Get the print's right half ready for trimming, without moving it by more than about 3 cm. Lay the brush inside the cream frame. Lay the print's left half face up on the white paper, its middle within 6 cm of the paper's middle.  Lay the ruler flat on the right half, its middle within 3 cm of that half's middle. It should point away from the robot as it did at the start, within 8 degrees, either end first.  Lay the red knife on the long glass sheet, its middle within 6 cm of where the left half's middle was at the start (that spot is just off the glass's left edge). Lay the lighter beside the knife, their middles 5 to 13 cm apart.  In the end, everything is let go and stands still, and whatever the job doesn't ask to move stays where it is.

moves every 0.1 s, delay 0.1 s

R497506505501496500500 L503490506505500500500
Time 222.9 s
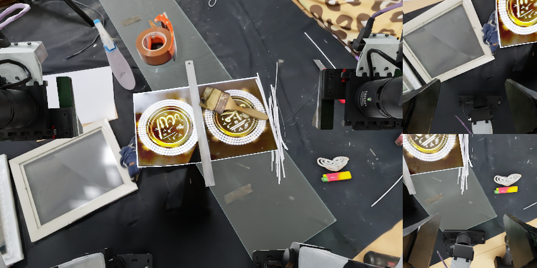C569 R568618305497589546600502503087 L431618299499590544600499505087

R494512509501492501500 L507480512509500501500
R489522517503486501493 L509470518514500501500
R483525523505480502493 L511464521516500501500
R479527529507477503491 L511464521517499501500
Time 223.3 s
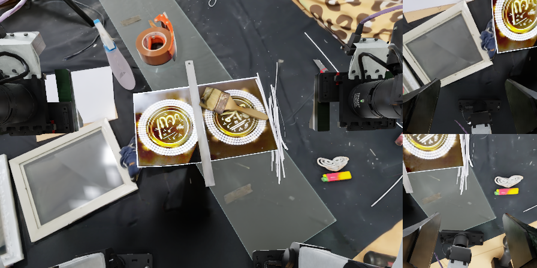C569 R567624307494590543600502508083 L433613302499586551600499504087

R478524531509475503500 L510466522516498501500
R478525533510475503493 L507476516512498501500
R478527534509474504500 L503485511507498500500
R478529535509474504493 L500492506504498500500
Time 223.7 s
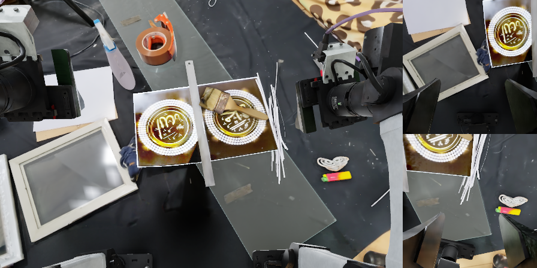C569 R562633313483588544596504529074 L436604307498578562600500503087

R477529535509473504495 L499494505503498500500
R476528533509473504493 L499494504503498500500
R476527532509473504495 L499494503503498500500
R476528532509473505493 L500494503503499501500
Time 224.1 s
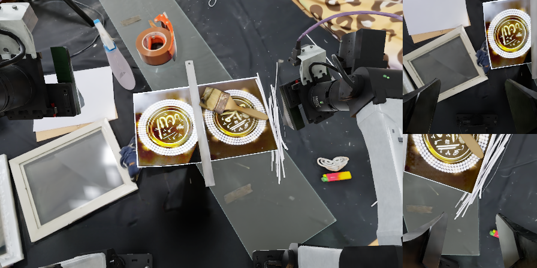C569 R557644321471586541587505550065 L436604308497578563600500504087

R475529531508473505495 L500496502
R475530530508473505493 L500497501
R474530528508473505495 L500498501
R475530527508474505493 L500499500
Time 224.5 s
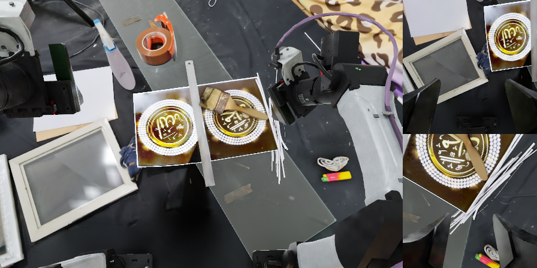C569 R552654329460584537573504568057 L435603309496577564600501505087

R475530526507474505500
R475530525507475505493
R476527525507476505500
R480513522508481505500
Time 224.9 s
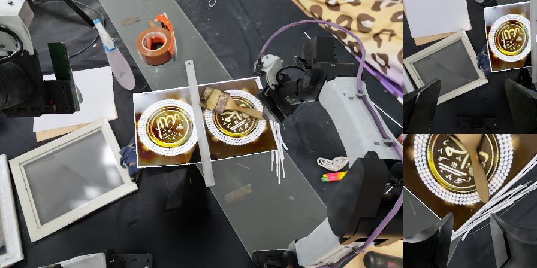C569 R546667335451583528556505583049 L435602309496576565600501505087

R483508520509484505500
R484506517508486505500
R484509515506488505500
R485510514505489505500
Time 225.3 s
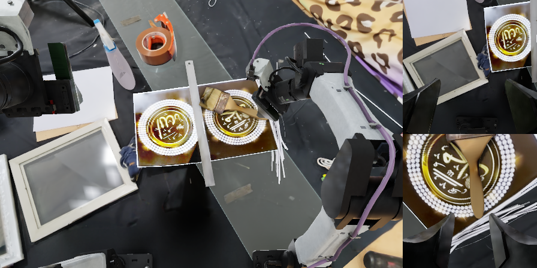C569 R544673339447581525545502589047 L435602309496576565600501505087

R486506510504491505500
R488503509504493505500
R489501508504495505500
R489503507503495505500
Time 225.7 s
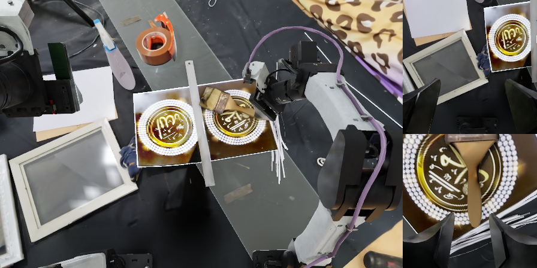C569 R543676341445580523540501592047 L435602309496576565600501505087

R490505505502496504500
R490508503501496504500
R490507502501496504500
R490506501500496504500
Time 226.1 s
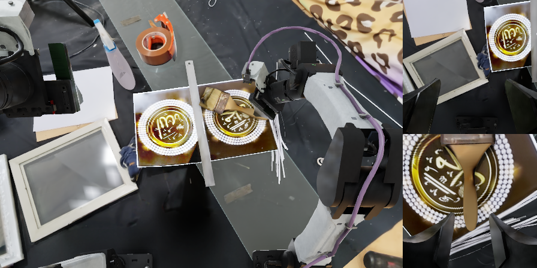C569 R542677343444579524539499592047 L435603309496576564600501505087

R490505499500496504500
R490504498499497504500
R490503498499497505500
R490503497499497505500
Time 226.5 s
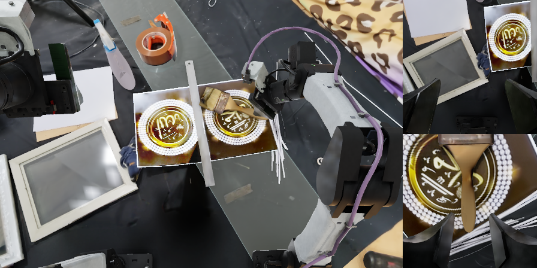C569 R542678343444579524538499593047 L435603309496576564600501505087

R491503498499497504500
R493502498500498503500
R496501499
hold
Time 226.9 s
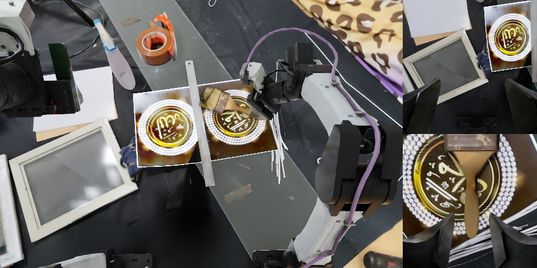C569 R540679343441577522536500593047 L435603309496576564600501505087

hold
hold
R501501499
hold
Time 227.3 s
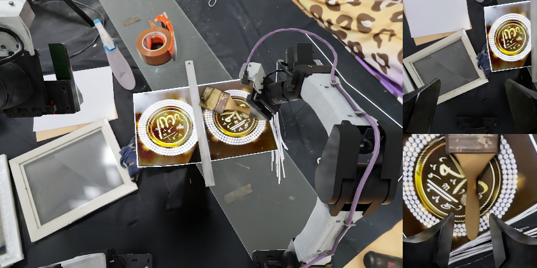C569 R539679343440577522535501594047 L435603309496576564600501505087

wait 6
R499502501
R496505503
R492510505
R489514506
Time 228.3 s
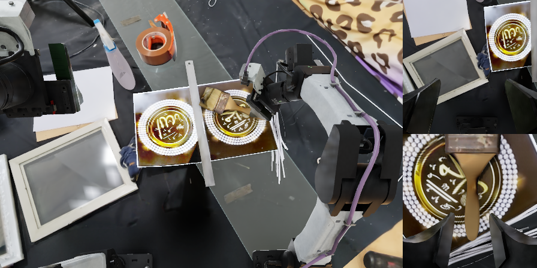C569 R539679343440577523535500594047 L435603309496576564600501505087

R490514504
R492514503498502499500
R495512504498503499500
R495512504498503499500
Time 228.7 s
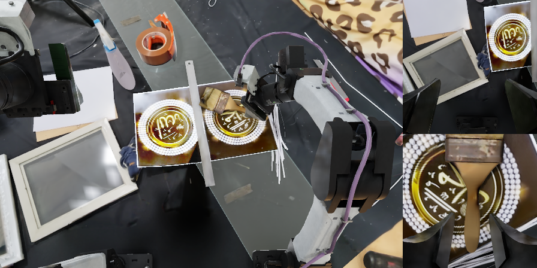C569 R536682344439576522533499594047 L435603309496576564600501505087

R497512503498503499500
R497512502498503499500
R497512503498503498500
R498510503498502498500
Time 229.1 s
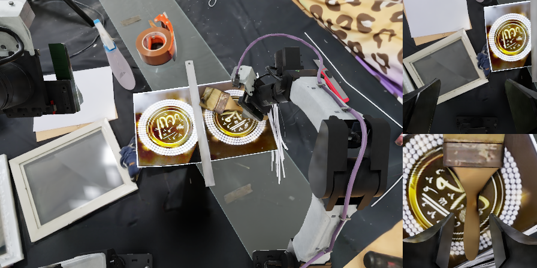C569 R534684345439576522534499594047 L435603309496576564600501505087

R498510502498502498500
R499509502498503498500
R501506503498503498500
R501506501498503498500
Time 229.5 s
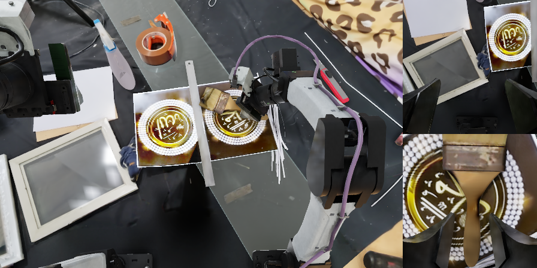C569 R533686345439576522533500594047 L435603309496576564600501505087

R502506501498503498500
R502505501498503498500
R502505501498502498500
R502505500498502498500
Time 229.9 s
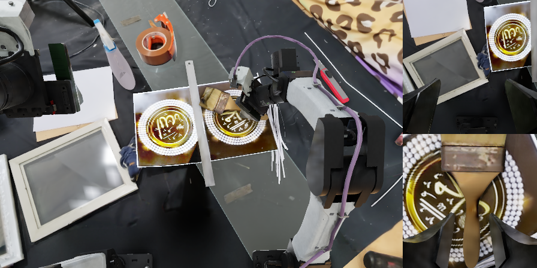C569 R533686345439576522534500594047 L435603309496576564600501505087

R501503501
hold
R501498502501500499460
R500498502501500500460
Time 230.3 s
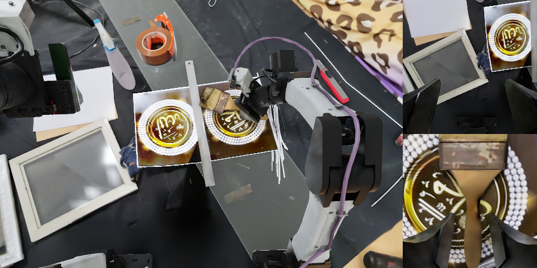C569 R533688345441577522536501593039 L435603309496576564600501505087

R500498502501500500469
R500498502501500500479
R500498502501500500479
R500498501501500500479
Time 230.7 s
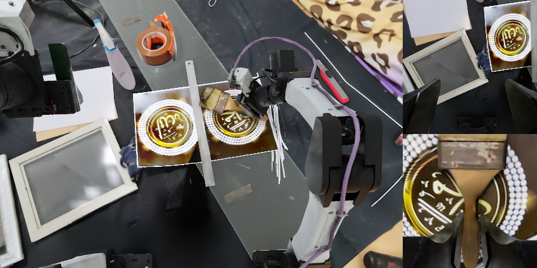C569 R533688345441578522536501593022 L435603309496576564600501505087

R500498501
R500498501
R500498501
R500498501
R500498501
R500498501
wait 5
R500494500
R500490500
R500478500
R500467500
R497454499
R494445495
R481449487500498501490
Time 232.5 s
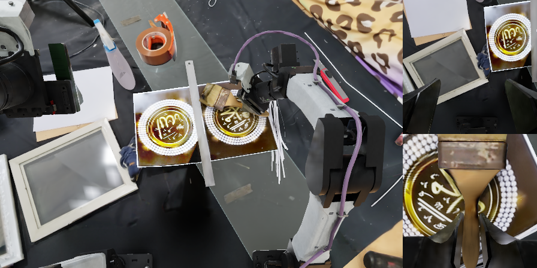C569 R533683347441578523536499593022 L435603309496576564600501505087

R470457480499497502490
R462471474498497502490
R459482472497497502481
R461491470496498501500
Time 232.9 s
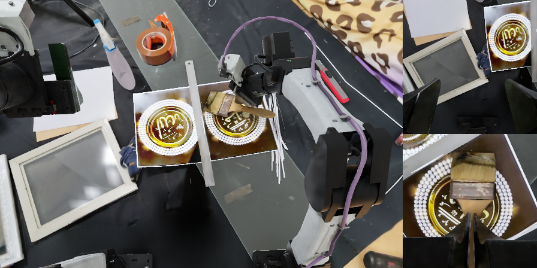C569 R524671344440576523532497595001 L435603309496576564600501505087

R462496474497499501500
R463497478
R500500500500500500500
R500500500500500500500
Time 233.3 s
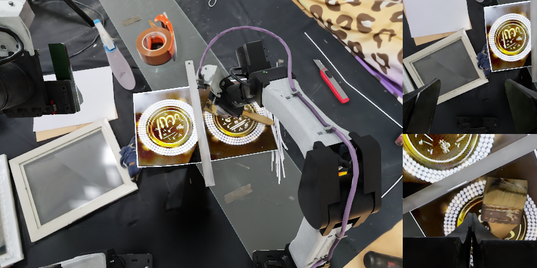C569 R510671334438577516527502596000 L435603309496576564600501505087

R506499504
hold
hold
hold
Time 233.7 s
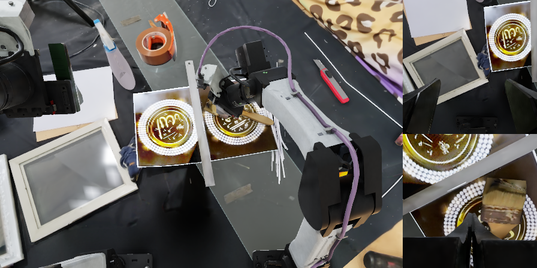C569 R512671335438577518529501596000 L435603309496576564600501505087

R509501500499500499514
R516502501499500499508
R527503502499501498512
R537503503498502497500
R543504502497502496514
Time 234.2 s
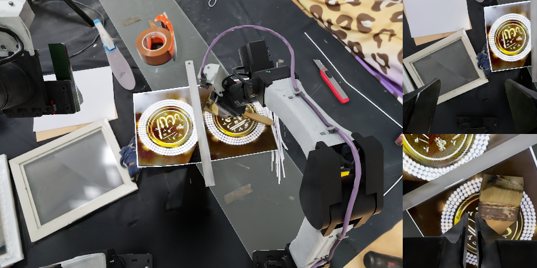C569 R515671337439577519530500595011 L435603309496576564600501505087

R543505501497501496510
R542508500496500496515
R539512498495500496509
R529512496495499497506
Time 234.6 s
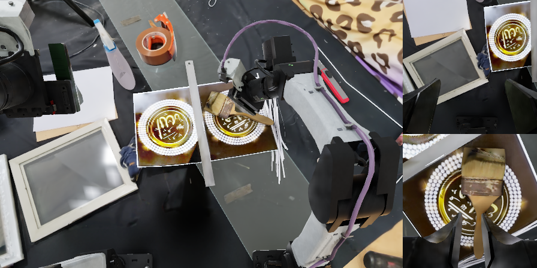C569 R528670340442578523534498594029 L435603309496576564600501505087

R524514494495499497508
R520514495496499498508
R520515496496499498505
R519515496496500498500
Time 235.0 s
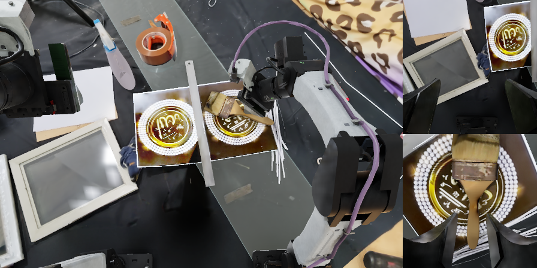C569 R534672341444580523534498594039 L435603309496576564600501505087

R515513495496499498500
R510513494496499498500
R507515494496499499500
R507517493495499499500
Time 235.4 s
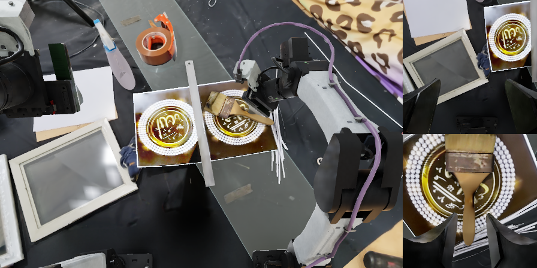C569 R537674342444580523534497594039 L435603309496576564600501505087

R507520493495500499500
R507521492495500499500
R507519493496500499500
R507517493496500499500
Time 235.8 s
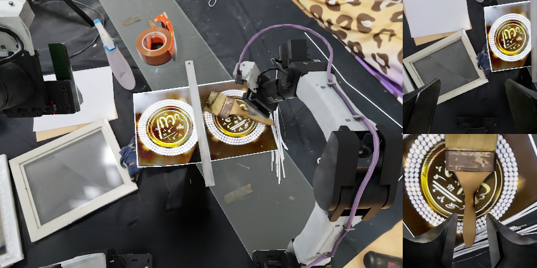C569 R537676341445580522534498594039 L435603309496576564600501505087

R507515494496500499500
R507514494496500499500
R507514494496500499500
R506513494497500499500
